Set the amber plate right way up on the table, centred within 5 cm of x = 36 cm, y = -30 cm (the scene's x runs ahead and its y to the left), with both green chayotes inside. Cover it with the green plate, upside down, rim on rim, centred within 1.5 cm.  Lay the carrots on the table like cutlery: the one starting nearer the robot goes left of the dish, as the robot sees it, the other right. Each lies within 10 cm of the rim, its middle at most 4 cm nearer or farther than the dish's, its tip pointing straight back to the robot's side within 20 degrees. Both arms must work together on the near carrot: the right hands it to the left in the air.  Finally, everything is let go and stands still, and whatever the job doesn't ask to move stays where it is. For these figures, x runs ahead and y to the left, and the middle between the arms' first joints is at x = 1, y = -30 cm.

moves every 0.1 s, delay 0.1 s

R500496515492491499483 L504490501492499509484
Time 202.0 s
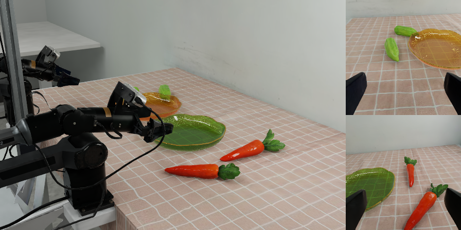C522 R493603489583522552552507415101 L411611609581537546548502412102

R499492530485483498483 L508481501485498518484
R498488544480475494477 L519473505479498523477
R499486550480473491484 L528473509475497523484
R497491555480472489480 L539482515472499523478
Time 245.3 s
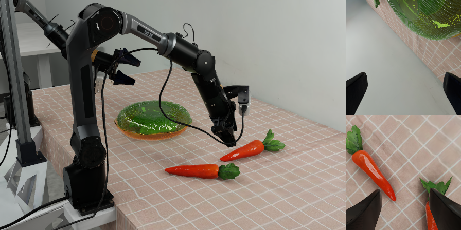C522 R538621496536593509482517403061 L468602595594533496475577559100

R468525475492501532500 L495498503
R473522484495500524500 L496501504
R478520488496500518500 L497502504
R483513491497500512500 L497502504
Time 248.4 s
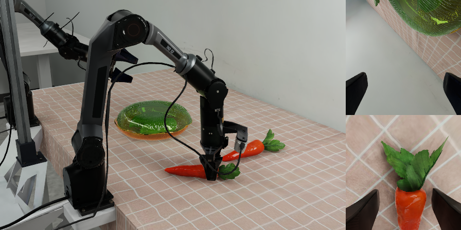C522 R526641490503600502484502401067 L467601596594534497474576559100

R485506494497499506500
R485506493497500506500
R485506493497500506500
R485506493497500506500
R485506493497500506500
R485506493497499506500
R483508490497499508482 L501486489492499495488
R481510487496499509482 L502472479484498490488
R481509488496499509460 L507466471476496488488
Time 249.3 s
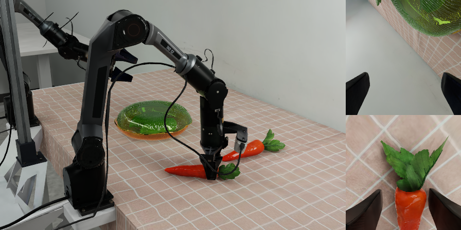C522 R526641490503600502485502401055 L467599594595532497476579557091

R482508488496499508460 L511466470471495488493
R484492491497499505464 L513470471468495490491
R485476493498499502465 L514470473467495491494
R486460509500500495466 L514472473467495492492
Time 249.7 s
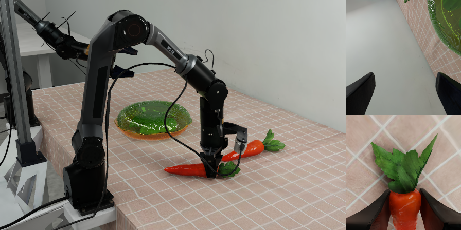C522 R525640490503600501485502401035 L469591584598521494482594529078

R487451526502501488466 L514476473466494494494
R484453544503503485490 L513483474466494496493
R480458553505505485490 L513488475466494498495
R476465555506505488490 L511493474467493500493
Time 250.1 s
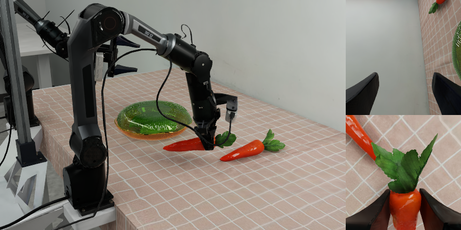C522 R523624502520598507486510402034 L472585575599514494486599492068

R474470554508506489490 L510496473467493501495
R471471553510505490490 L507501473467492503495
R468471553512505490490 L506504472467492505500
R463471548513504492490 L504509471468492506500
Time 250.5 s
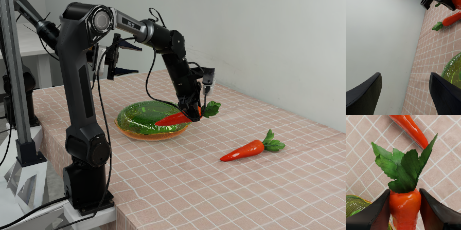C522 R515612524534592518485525404034 L474585565599516496484589457061

R460471543514504494490 L502512469469491508500
R463475531513504496490 L499517469471490509500
R468478522511503498490 L497520469472490510500
R478485511507503499490 L498520473477490509500
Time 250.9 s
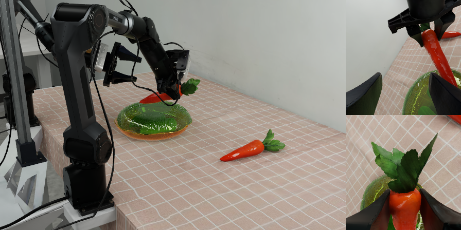C522 R502602541541584534485543411034 L473590555597525498481567429060

R486490504504502499490 L499519476481491508500
R494497497 L503513484488493505500
R498501493 L505509490492494503500
R501503492496501499490 L506504495496496501500
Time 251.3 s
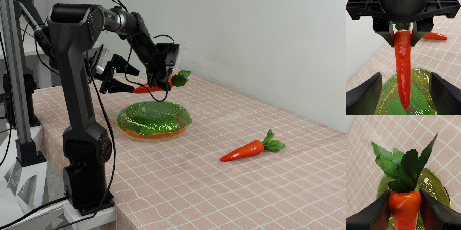C522 R497598545542581541484551415034 L473597548594534501482550415060

R501504491496501499490 L504500497
R501504490496501499490 L503498498
R501505490496501500490 L503498498
R501505490496501500490 L503498497
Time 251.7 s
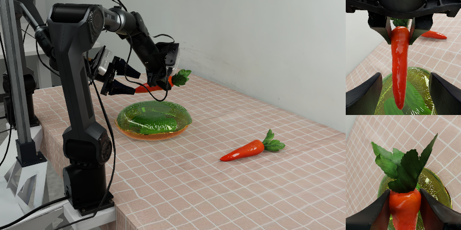C522 R497598545542581541484551416034 L473598547593536502484548414060

R501505490496501500490 L503498497
R501505490496501500490 L503498498
R501505491496501500490 L503498498
R501505491496501500490 L503498498
R500505491496501500490 L503498498
R500505491496501500490 L503498498
R501505490496501500490 L504498498
R501505490496501500490 L503498498
R501505491496501500490 L502499499
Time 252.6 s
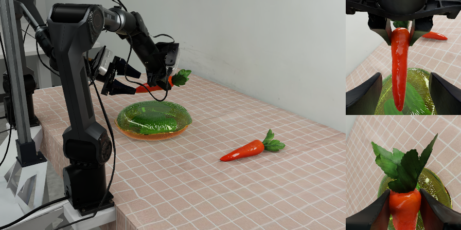C522 R497598545542581541484551416034 L474597547594535503484548414060

R501505491496501500490
R501505491496501500490
R501505491496501500490 L513501504502499500490
R500505491496501500490 L526503508504499500490
R500505491496501500490 L534507508504499500495
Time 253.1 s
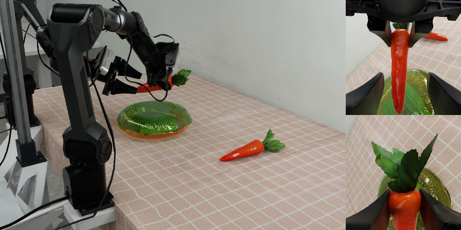C522 R497598545542581541484551416034 L476598547594535504485548414053

R500504492496501500490 L536510504504501500500
R500504492496501500490 L525509500502502500500
R501504493497501499490 L514506498
R501504493 L506502498501502500460
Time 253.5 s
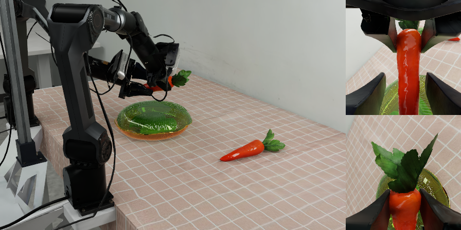C522 R497598545543581540484550415034 L485600550594534506487551415051

R501504494 L503501498501502500460
R500504494 L502501498501502501465
R500505493497500500490 L501499499500501500475
R500505493497500500490 L501499499501501500475
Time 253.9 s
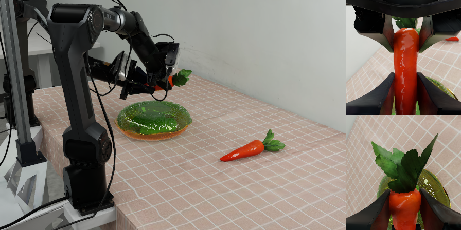C522 R497598545543581540484551415034 L486601549594535505486551415025

R500505493497500500490 L501500499500501500476
R499505494497500500526
R499505494497500500526
R499505494497500500521
R500505493497500500500
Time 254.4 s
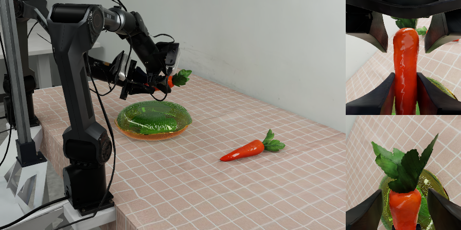C522 R497598545543581540484551415057 L486601549594535505486551415025

R500505493497500500500
R500504494497500500500
R499504495497500500500
R502491487497500500500
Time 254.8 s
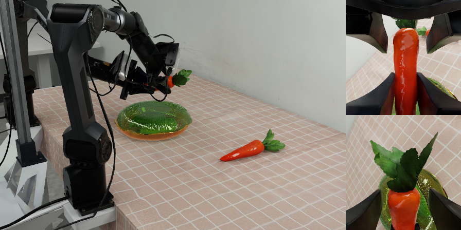C522 R497598544543581540484550415059 L486601549594535505486551415025

R505479479497500500500
R523476476495500498500 L492503520496496502490
R540479477494499496500 L483507539492492505490
R554497481487493494500 L478513555487487506490
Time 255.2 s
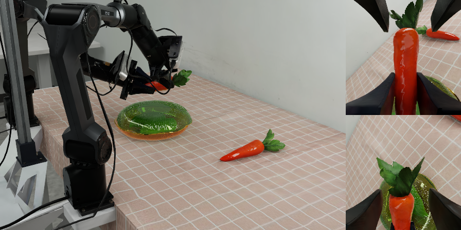C522 R502591540544581538485549414059 L485602552593536506486549414025

R559513485482487494500 L477515560485484506490
R560529487478482496500 L476518560483482506490
R559534488478479497500 L475519557483481506490
R556536487481478498500 L472521557482480506490
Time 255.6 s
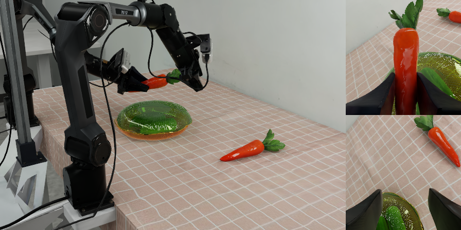C522 R521595534545585529500532405059 L479607571588544516500534406025

R553536486483478499500 L469524557481478506490
R551540483484479500500 L466527555480477506490
R550543481484479500500 L464529552480476506490
R545546479486480502500 L464531546482477506490
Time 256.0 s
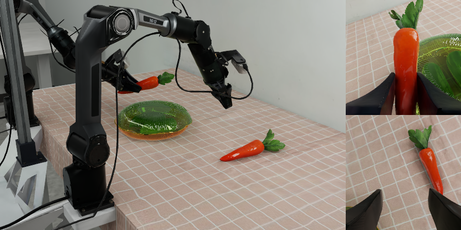C522 R539608529539590522524513404059 L469615590580554527522516404025

R541547478488481503500 L464532541483478506490
R531542482491485504500 L469531531487482506490
R522537485493489504500 L474529522490485506490
R513527492496493503500 L482523512494491506490
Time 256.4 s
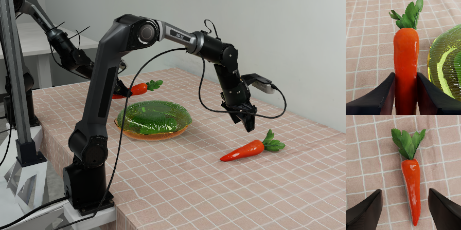C522 R551623522531594516542502409059 L459624603569564535544501410025

R507519495498496502500 L487521506497495506490
R504510498 L491515503498498505490
R503504499 L492510503499498503490
R502502499 L493507502
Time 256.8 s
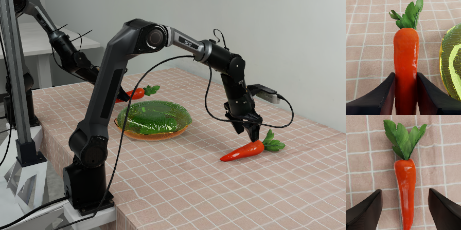C522 R553628521528595515547500412059 L457628605565568535548500412025

R502502499 L494506501
R502502499 L494505501
R502502499 L494505501
R502502499 L494505501
R502502499 L494505501
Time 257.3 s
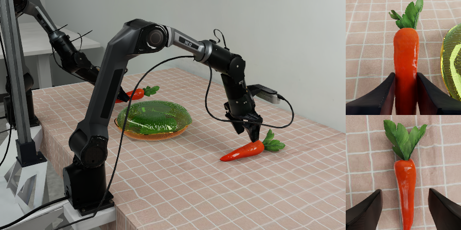C522 R553629521528595515547500412059 L457629605564568535549499413025

L494505501
L494505501
L494505501
L494505501
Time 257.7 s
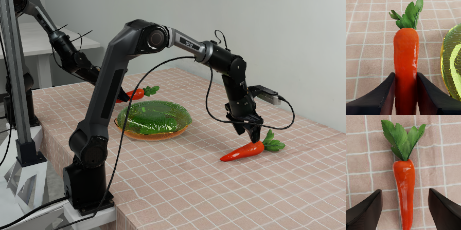C522 R553629520528595515547500412059 L457629605564568535549499413025

L495504502
L496503502
L496503501
L496503501
L496503501
L496503501
L496503501
L496503502
L496503502
L496503502
L497503501
L497503501
R504511502500498500500 L495513501
R508522503500496500500 L494523502501499502490
R509532504500497500500 L495528502
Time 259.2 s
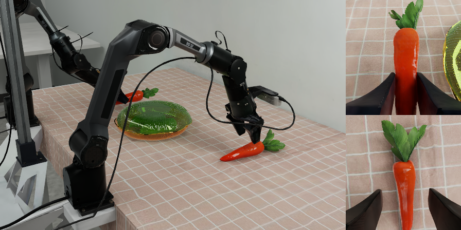C522 R554631521528595515548500412059 L456632605563569535549500413025

R507537503 L496527502
R504526502 L498518502
R501516501 L499510501
R498508499 L500504501
